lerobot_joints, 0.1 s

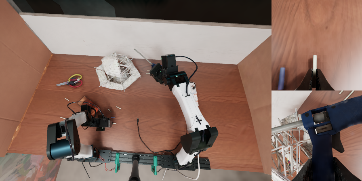R joints 18 109 107 -47 -13 57, 475 -63 263, 55 40 -74, -37 -67 -64, 23. L joints 16 96 32 -38 49 112, 201 182 25, 9 -76 -65, -100 -6 -7, 3. Camera 66 9 914, 40 3 -92, 7 -100 0
{"right_j1.pos": 18.2, "right_j2.pos": 108.6, "right_j3.pos": 107.3, "right_j4.pos": -47.2, "right_j5.pos": -12.7, "right_j6.pos": 57.5, "right_grip.pos": 24, "left_j1.pos": 16.0, "left_j2.pos": 95.6, "left_j3.pos": 31.5, "left_j4.pos": -38.2, "left_j5.pos": 49.1, "left_j6.pos": 111.6, "left_grip.pos": 3}

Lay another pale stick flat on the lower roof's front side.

{"right_j1.pos": 18.2, "right_j2.pos": 108.6, "right_j3.pos": 107.3, "right_j4.pos": -47.2, "right_j5.pos": -12.7, "right_j6.pos": 57.5, "right_grip.pos": 0, "left_j1.pos": 15.8, "left_j2.pos": 88.1, "left_j3.pos": 32.5, "left_j4.pos": -39.9, "left_j5.pos": 48.6, "left_j6.pos": 109.7, "left_grip.pos": 0}
